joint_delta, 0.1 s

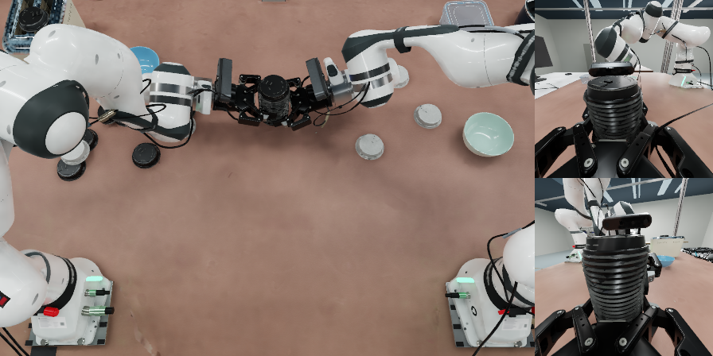R joints -12 65 54 -103 59 148 -139, 475 20 84, -18 95 -26, 98 19 -1, 89. L joints -35 37 2 -114 -114 117 152, 480 3 121, 1 -98 -22, -100 -1 0, 84. Camera -97 15 1034, 36 1 -93, 0 -100 -1

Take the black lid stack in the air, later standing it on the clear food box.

R498500498503495491498484 L500500500500500500500489
